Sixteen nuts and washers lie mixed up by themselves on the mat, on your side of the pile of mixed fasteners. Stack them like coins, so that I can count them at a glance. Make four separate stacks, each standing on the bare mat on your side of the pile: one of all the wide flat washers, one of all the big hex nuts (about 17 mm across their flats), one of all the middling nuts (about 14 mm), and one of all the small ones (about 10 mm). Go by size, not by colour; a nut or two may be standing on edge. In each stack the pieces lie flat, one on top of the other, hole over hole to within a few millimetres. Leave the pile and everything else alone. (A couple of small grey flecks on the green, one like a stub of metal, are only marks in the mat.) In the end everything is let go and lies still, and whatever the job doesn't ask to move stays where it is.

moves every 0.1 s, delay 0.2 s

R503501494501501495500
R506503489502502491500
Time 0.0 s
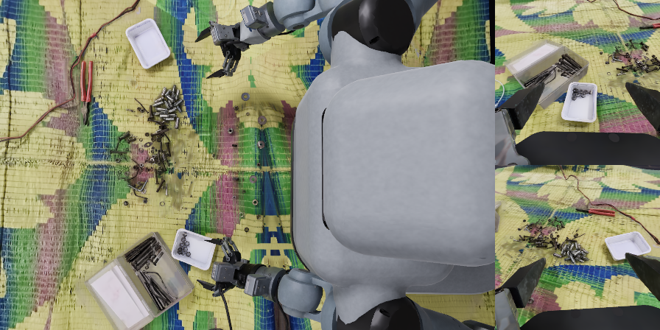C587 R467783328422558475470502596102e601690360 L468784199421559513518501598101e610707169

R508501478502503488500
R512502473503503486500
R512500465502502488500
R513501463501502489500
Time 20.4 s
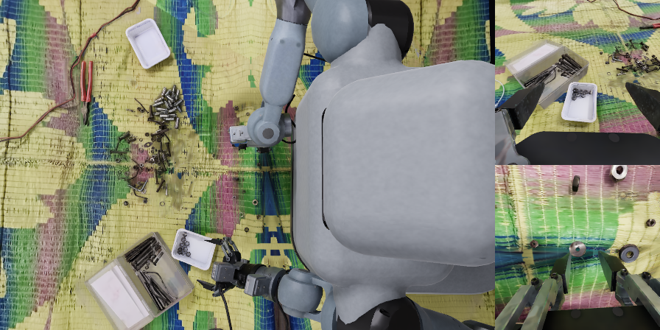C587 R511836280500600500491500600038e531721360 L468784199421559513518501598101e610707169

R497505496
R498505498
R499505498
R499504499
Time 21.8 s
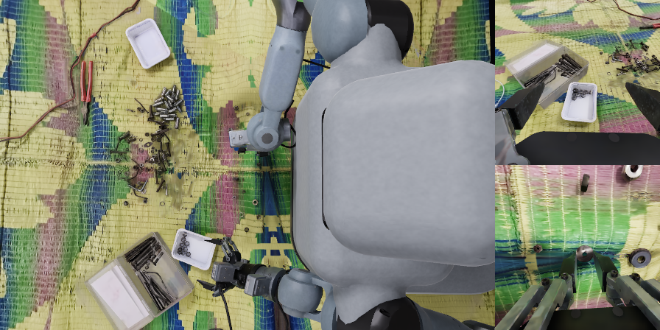C587 R511838279500600500491500600023e531723358 L468784199421559513518501598101e610707169

R500500500500500500495
R500494502500500500505
R500488504
R500487514
R499488523
R499492529
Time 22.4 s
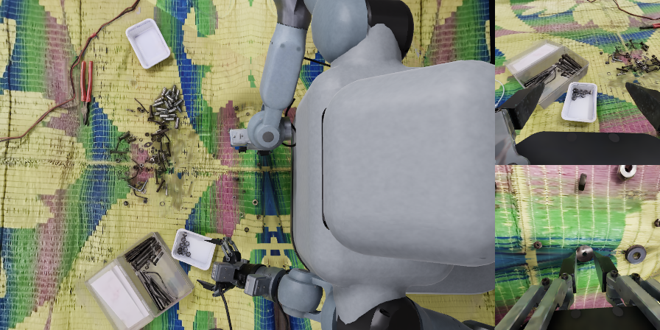C587 R511835281500600500491500600023e531721361 L468784199421559513518501598101e610707169

R500495526
R500498517
R499499514
R499499512
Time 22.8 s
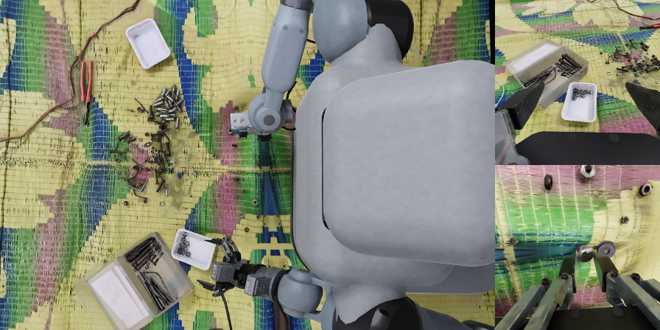C587 R512834290500600500491500600023e533715367 L468784199421559513518501598101e610707169

R499500513
R499500510e507495505
R499501508e507496504
R499501508
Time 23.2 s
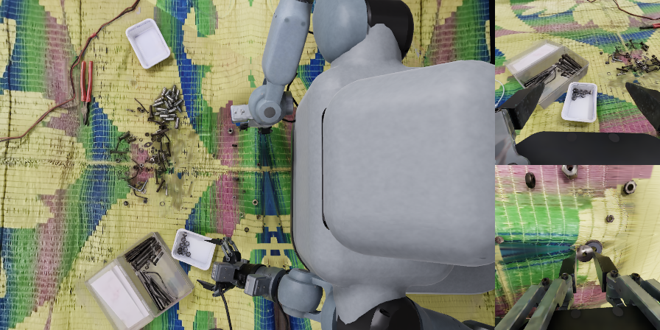C587 R512834295500600500491500600023e534712370 L468784199421559513518501598101e610707169

R498503507
R498504507
R498505505
R499505503
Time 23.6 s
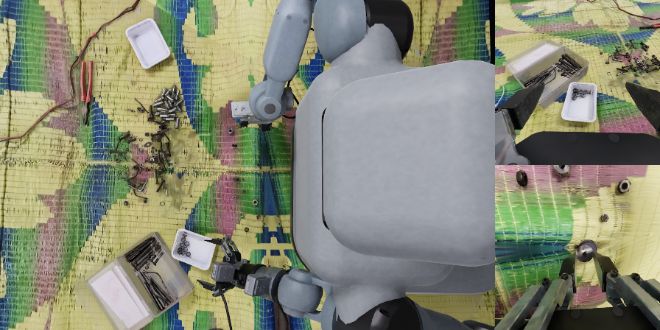C587 R512835297500600499491501600023e535711370 L468784199421559513518501598101e610707169

R499503502
R499502500
R499501500
hold
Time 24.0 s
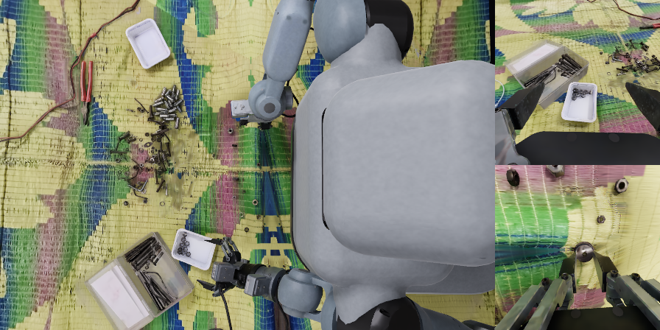C587 R512837298500600500491500600023e535711370 L468784199421559513518501598101e610707169

hold
hold
R499500499500500500514
R499500499500500500514
R498494498498497502511
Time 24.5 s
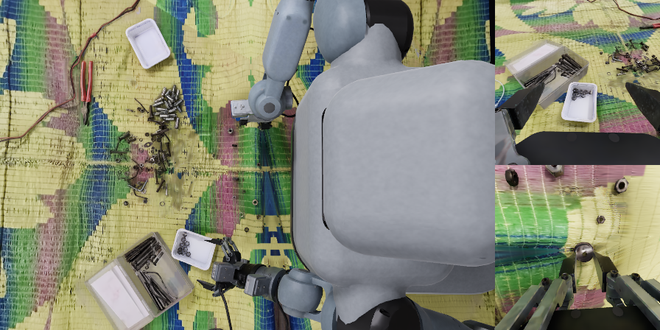C587 R512837298500600500491500600026e535711371 L468784199421559513518501598101e610707169

R496488498497493503500
R495487495495488505493
R491490491493485508493
R491493491492485508495
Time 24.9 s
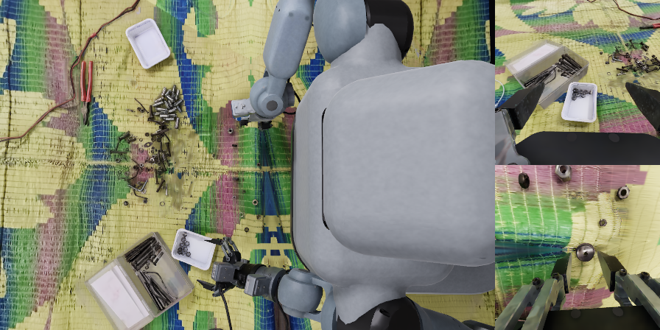C587 R510833297495600495482504598035e535708373 L468784199421559513518501598101e610707169

R492494491493485507500
R490496492493484507500
R490496491493484508500
R489498494494485508500
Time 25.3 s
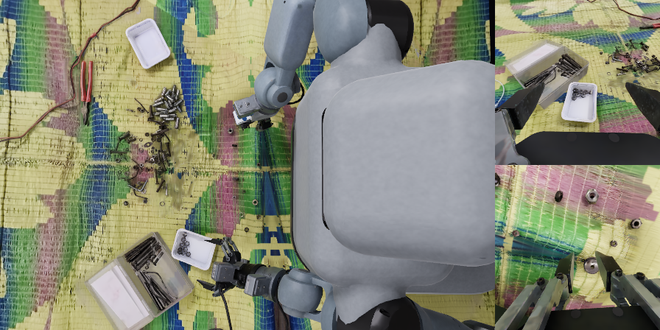C587 R505831291486597481458512590030e534703376 L468784199421559513518501598101e610707169

R490499493493485508500
R488500493493484508500
R489501495494484507500
R488501494494485508500
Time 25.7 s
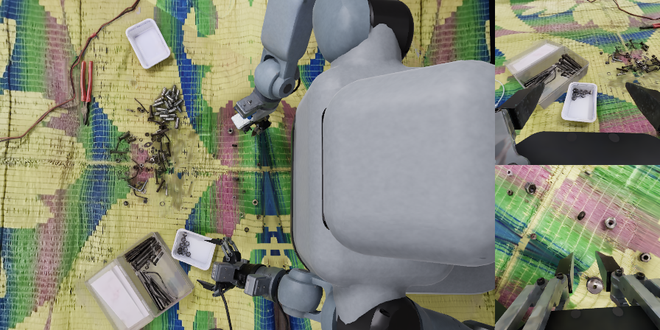C587 R501830286480592466437515576030e532700377 L468784199421559513518501598101e610707169

R487501494493485508500
R489503494493485508500
R486503495494485508500
R488504493494485508500
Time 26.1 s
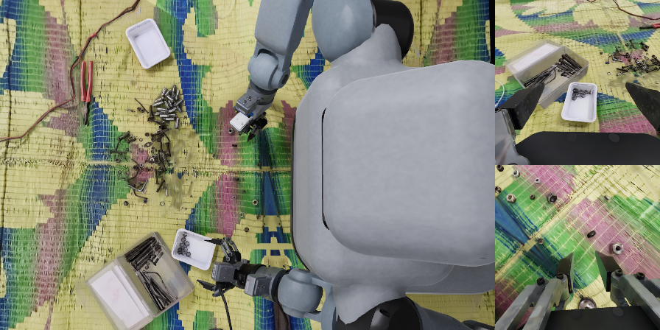C587 R496829282479585451420513558030e530699377 L468784199421559513518501598101e610707169

R486504492493485508500e496507495
R489507494493484508500e496510493
R488508496494486508500
R491507499497492505500
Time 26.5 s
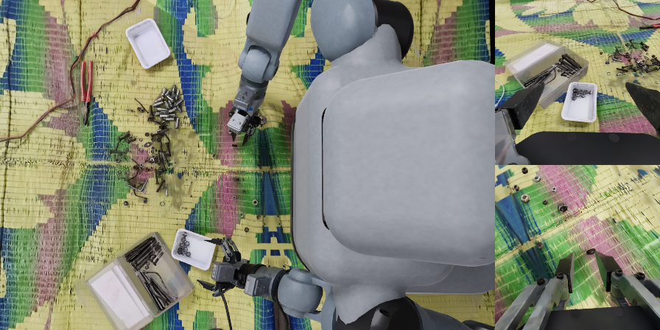C587 R492830278483576438407509536030e527701376 L468784199421559513518501598101e610707169

R495508501497493504500
R500508500496491505500
R499509503497493504500
R499508503498495502500
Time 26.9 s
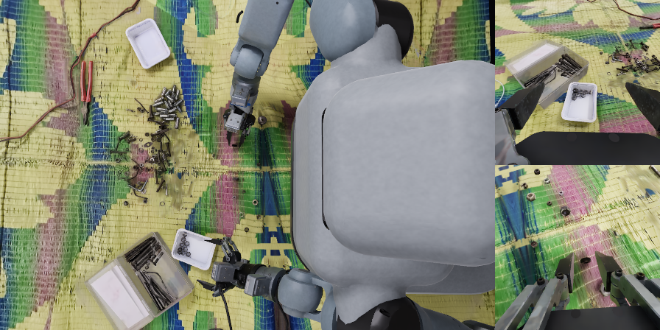C587 R490833276486571431403503523030e525704374 L468784199421559513518501598101e610707169

R499508502499496502500
R499508501
R500507501
R500504500
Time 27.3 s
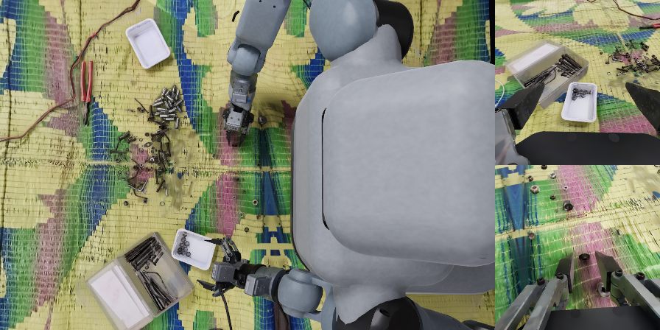C587 R490836277488569429402501518030e524706372 L468784199421559513518501598101e610707169

R501502500
hold
hold
hold
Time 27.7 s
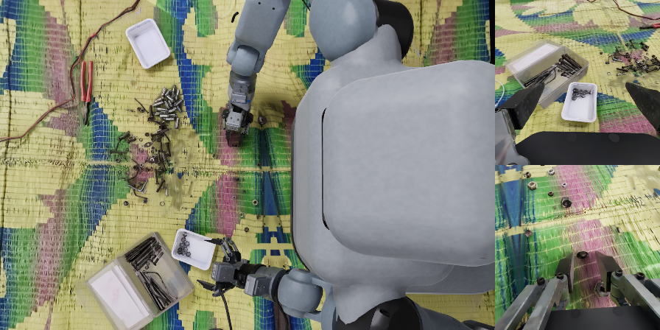C587 R490837277488569429402500518030e524707371 L468784199421559513518501598101e610707169

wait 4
R501501500
hold
R501500501500500500480
R500500501500500500480
R500499501508500499485
R500498501517500497495
R500496500520500496495
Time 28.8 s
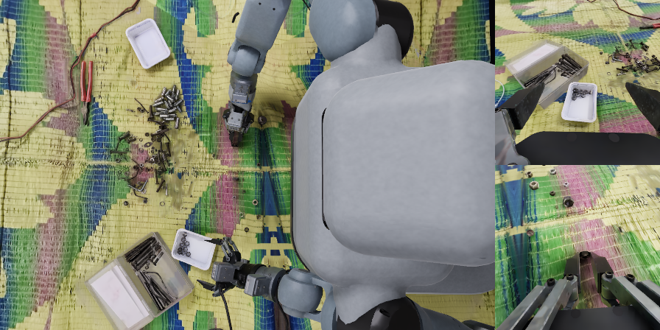C587 R490837277488572432402501517015e523707371 L468784199421559513518501598101e610707169

R500495501520499497495
R500495500519499497504
R500495496519500497500
R499496494518500497500
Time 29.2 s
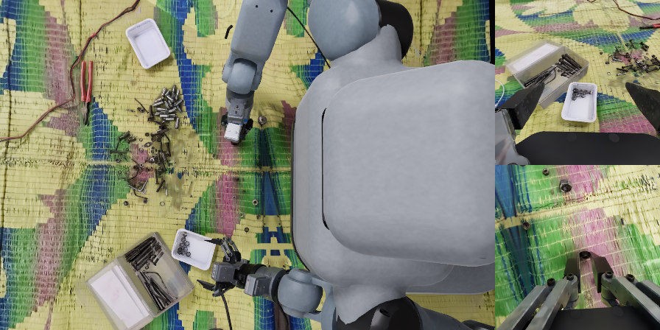C587 R491837279493590457402501517015e519706370 L468784199421559513518501598101e610707169

R499496493518499497500
R497497494518499497500
R497497495519499497500
R493500509524497498500e378454408
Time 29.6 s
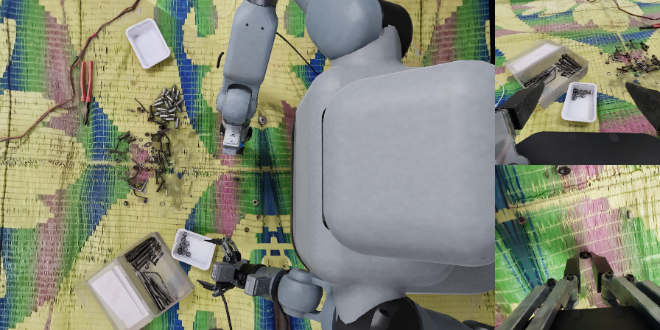C587 R492837275499598480402503520015e504706359 L468784199421559513518501598101e610707169

R489502519528496499500e398457392
R485502521521496501500e434466418
R482501516511497503500e467477453
R489501511504499502514
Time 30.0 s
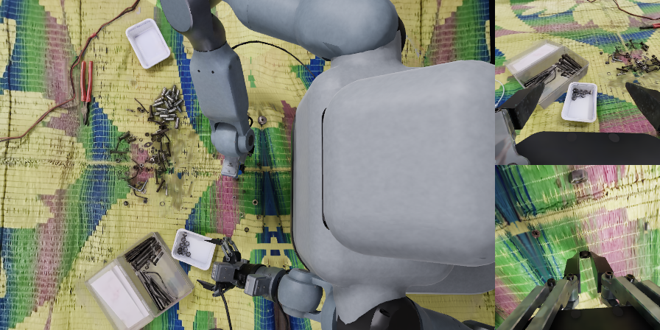C587 R493837275504600505402503519015e474698336 L468784199421559513518501598101e610707169

R497501505501499501514
R499500501500500500511e494493490
Re494493490
R497499501
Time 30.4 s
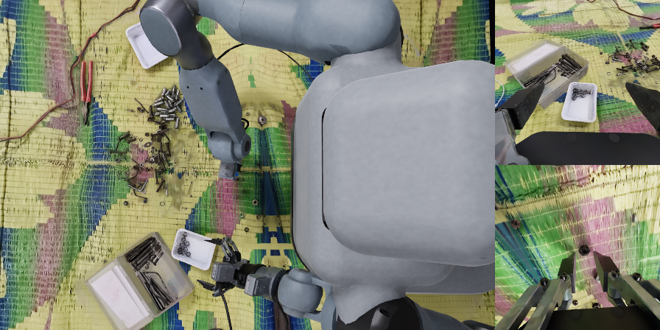C587 R492838278503600508402501518028e467693326 L468784199421559513518501598101e610707169

hold
hold
hold
hold
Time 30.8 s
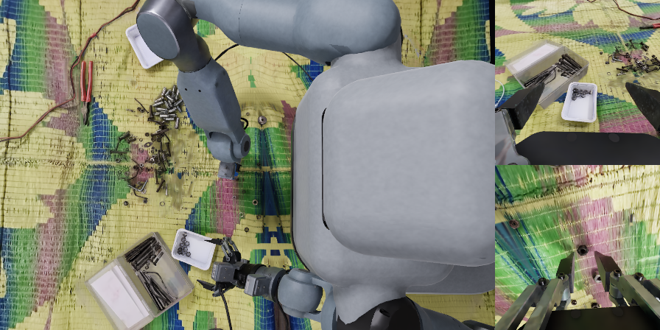C587 R491837278502600508402501518028e466692325 L468784199421559513518501598101e610707169

hold
hold
hold
hold
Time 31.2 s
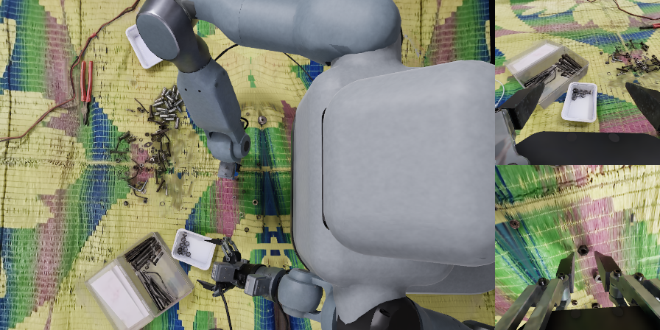C587 R491837278502600508402501518028e466691324 L468784199421559513518501598101e610707169

R500494498
R500488497
R500484487500499501505e490485484
R500484479499499501505e488485475
R499488472
R500493475
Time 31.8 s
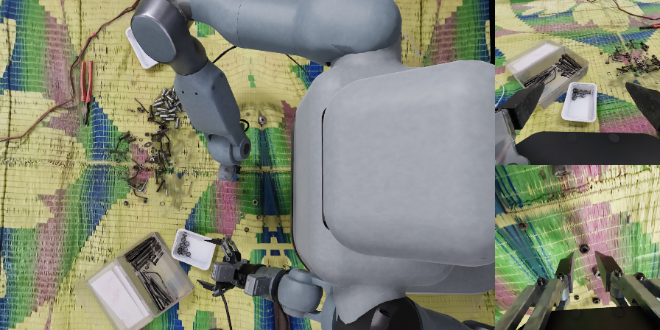C587 R491832273502600508402501518032e464688320 L468784199421559513518501598101e610707169

R500496471
R500498469e497502473
R500500469e498503471
R498501472
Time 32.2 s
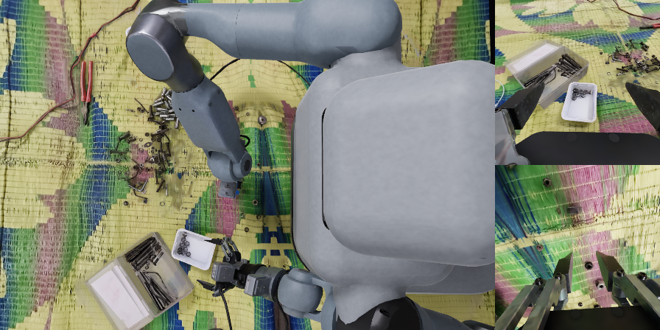C587 R492830263502600508402501517033e462688312 L468784199421559513518501598101e610707169

R498502483500499500500
R500504486
R500506487
R500505488
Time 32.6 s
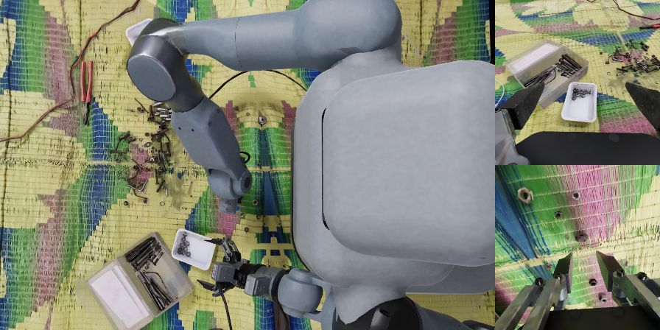C587 R491831255502600508401501516033e462689304 L468784199421559513518501598101e610707169

R501506494
R501508498
R501507498
R501507500
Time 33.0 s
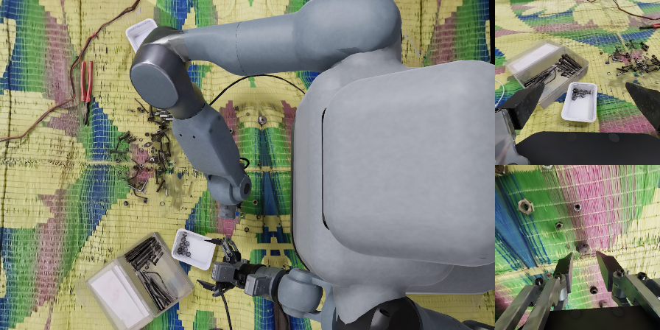C587 R491833252502600508401501516033e463691302 L468784199421559513518501598101e610707169

R500508500
R501507500500499500500
R501506500
R501504500
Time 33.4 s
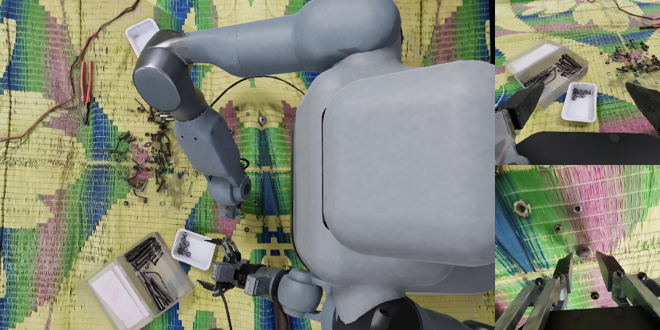C587 R491836252502600508401501516033e464693301 L468784199421559513518501598101e610707169

R501503500
hold
hold
hold
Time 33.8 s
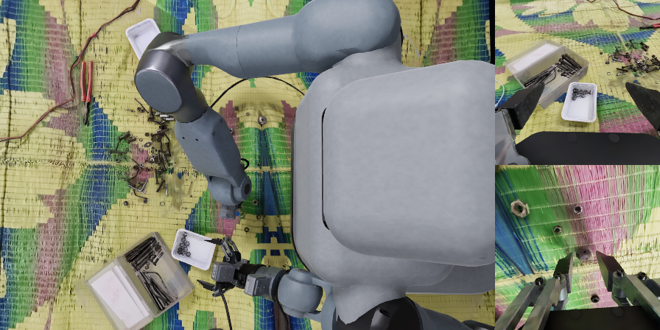C587 R491837252502600508401501516033e464694300 L468784199421559513518501598101e610707169

hold
R501500500500500500481
R500500500500500500481
R500499500492500502486
R500497500484500503494
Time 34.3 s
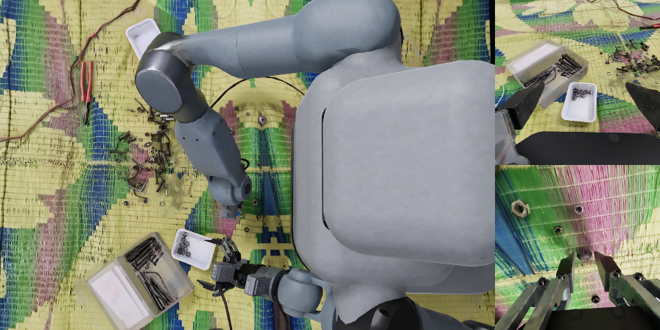C587 R491837252502600508401501515020e464693303 L468784199421559513518501598101e610707169

R503496507481500502494
R503496505481500502494e509502555
R503497505481500502504e514507556
R505499503481502501500
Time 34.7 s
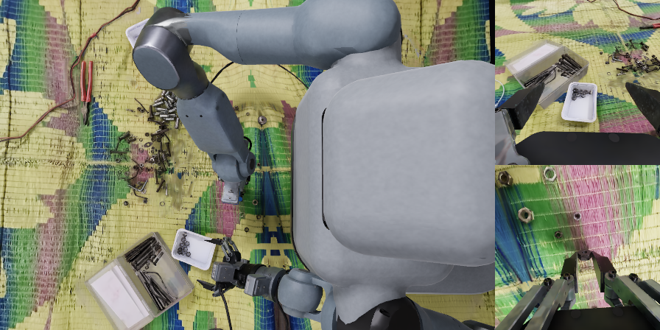C587 R490836251497598481401499514020e465693315 L468784199421559513518501598101e610707169

R505499502481501501500
R503501505481500502500
R501503507482501503500e521512533
R500505507482501503500e524516530
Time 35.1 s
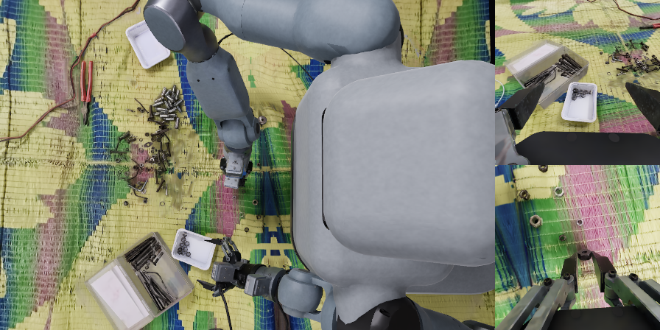C587 R491834249494588452401501514020e471696332 L468784199421559513518501598101e610707169

R500505505481501502500
R497505505481501503500
R497506507490501502500
R498507506
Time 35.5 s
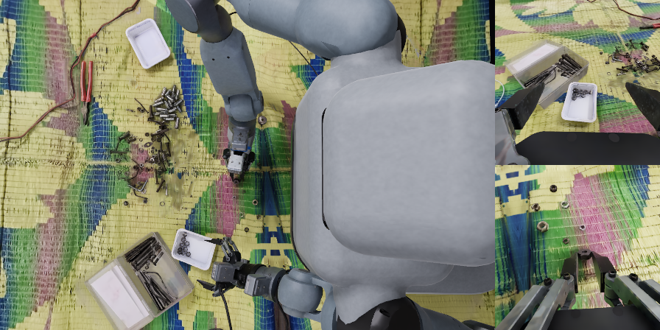C587 R492835250491570429401501514020e478701341 L468784199421559513518501598101e610707169

R497501500500501500514
R498500499500501500514
R498500499500500500511
hold
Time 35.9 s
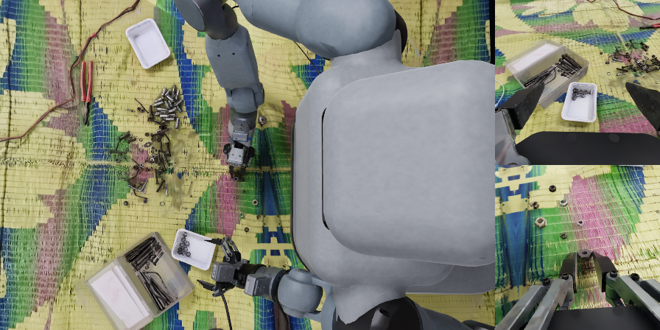C587 R492836252490569428401501514030e481703342 L468784199421559513518501598101e610707169

R498500499
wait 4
R501494499504501499500
R502489497508501499500
R510486486513501498500
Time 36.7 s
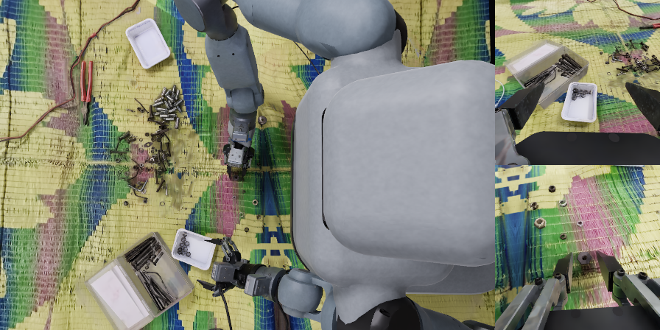C587 R491837252490572431401501515033e480702341 L468784199421559513518501598101e610707169

R518489479517501496500
R523488470516501495500
R521491471517501496500e492508473
R521495472517501496500e497516470
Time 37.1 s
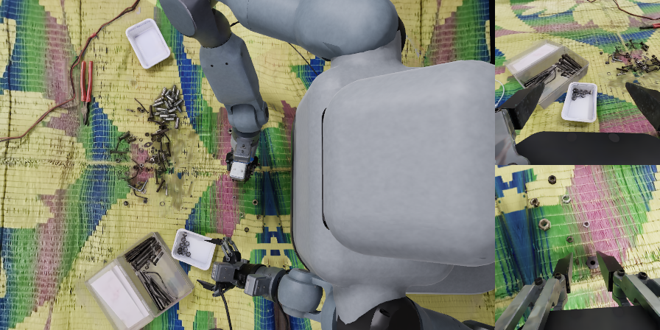C587 R496834247492586450402501518033e475700335 L468784199421559513518501598101e610707169

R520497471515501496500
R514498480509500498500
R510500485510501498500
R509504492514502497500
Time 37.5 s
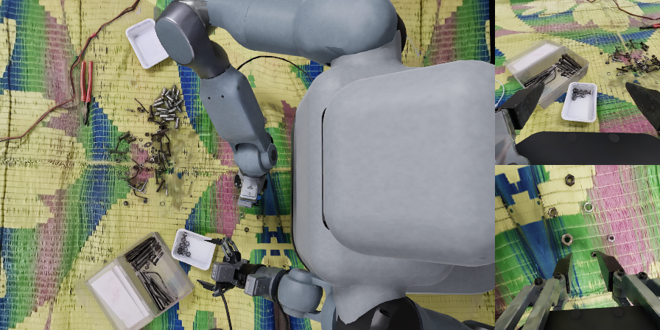C587 R503833237496595470402501519033e473704322 L468784199421559513518501598101e610707169

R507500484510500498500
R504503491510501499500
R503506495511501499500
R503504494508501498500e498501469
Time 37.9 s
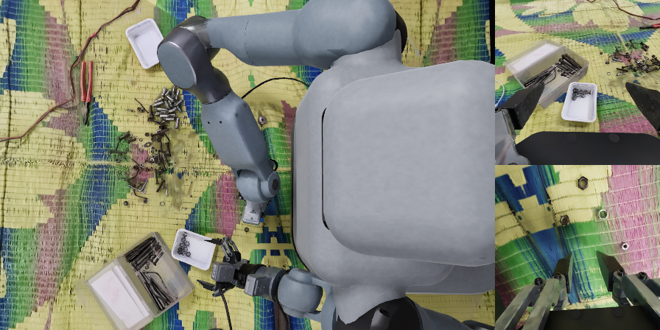C587 R506834236498599489402501521033e473708311 L468784199421559513518501598101e610707169

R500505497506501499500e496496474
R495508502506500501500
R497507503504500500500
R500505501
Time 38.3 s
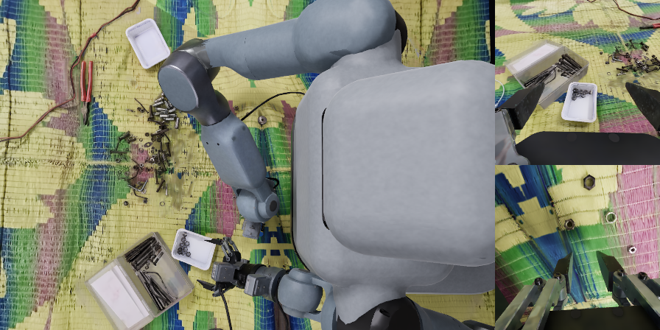C587 R506836234500600499403501522033e473709302 L468784199421559513518501598101e610707169

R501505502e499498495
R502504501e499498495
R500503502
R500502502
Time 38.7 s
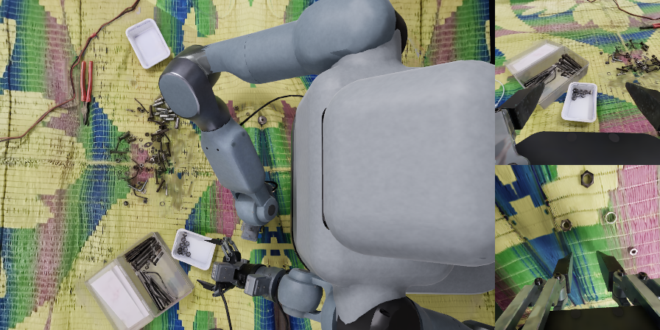C587 R507838233501600500403501523033e473709300 L468784199421559513518501598101e610707169

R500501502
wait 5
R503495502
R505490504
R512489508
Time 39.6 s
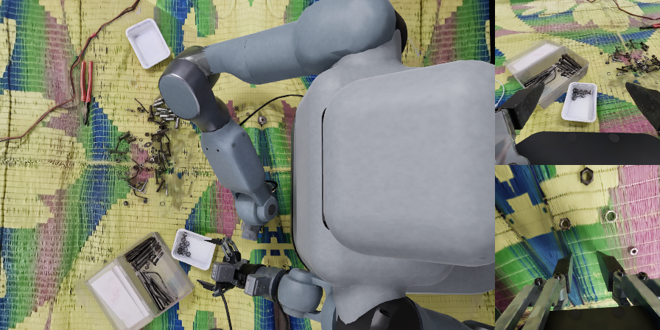C587 R507837234501600500403501522033e473709300 L468784199421559513518501598101e610707169

R516491510
R521494513
R522497514e501501506
R515499510e500500501
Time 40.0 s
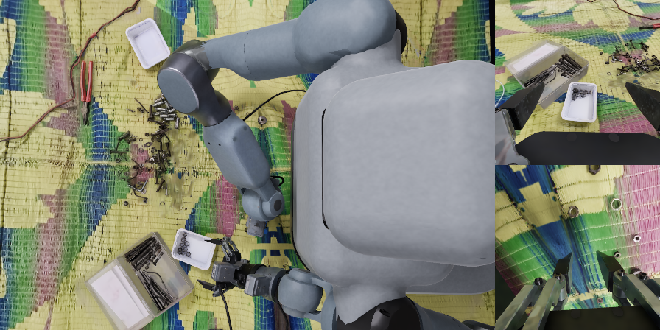C587 R511834238500600500403500523033e473708303 L468784199421559513518501598101e610707169

R512501508
R510501508
R511502508
R509503507
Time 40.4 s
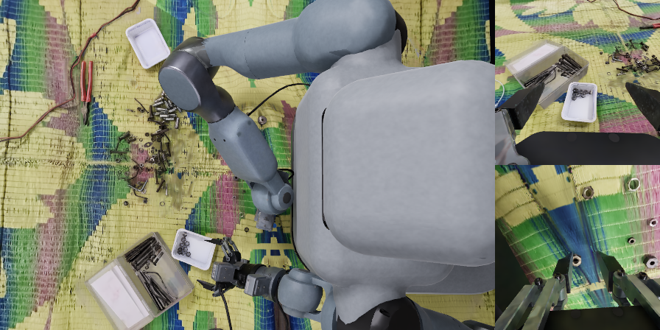C587 R517834241501600500403501523033e473709304 L468784199421559513518501598101e610707169

R506504505
R506503505
R503505503
R501507502
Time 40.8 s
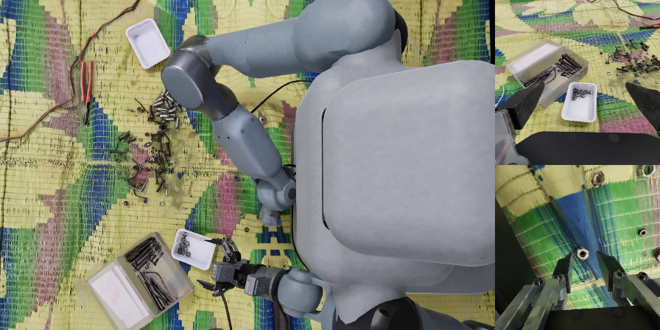C587 R519835243501600500403501522033e474710305 L468784199421559513518501598101e610707169

R500505501
R500504501
R501505500
R501504500
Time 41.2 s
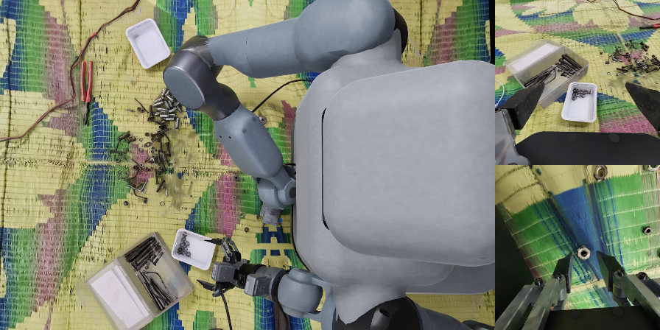C587 R520837244501600500403501523033e475711305 L468784199421559513518501598101e610707169

R501502499
hold
hold
hold
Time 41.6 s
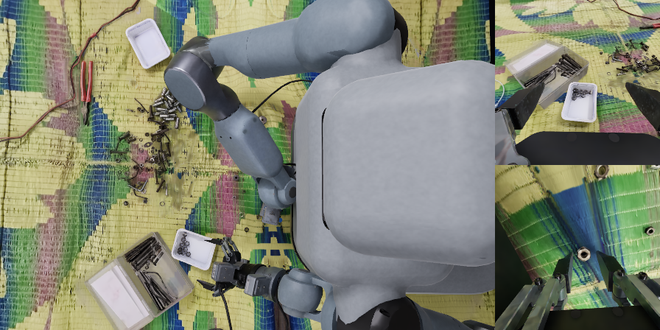C587 R520838244501600500403501523033e475712305 L468784199421559513518501598101e610707169

hold
R501501500500500500475
R500501500500500500475
R500500500500500500483
R500500500500500500493
R500500500500500500493
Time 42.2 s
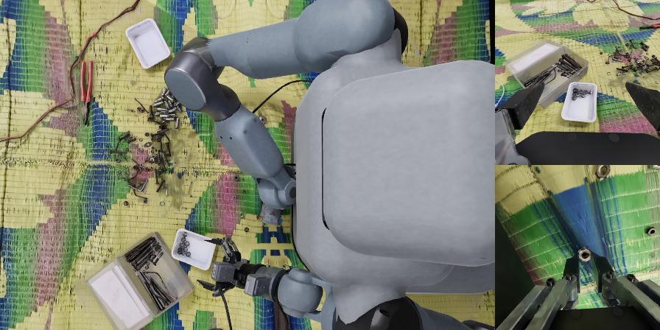C587 R520838244501600500403501523016e475712305 L468784199421559513518501598101e610707169

R500500500500500500493
R498494501
R497488501
R487485504
R478486506
R472490508
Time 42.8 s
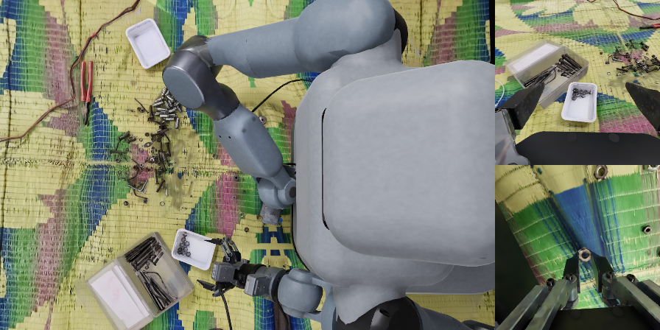C587 R519835244501600500402501522016e473709306 L468784199421559513518501598101e610707169

R472492508
R471495509
R470497509
R470499509
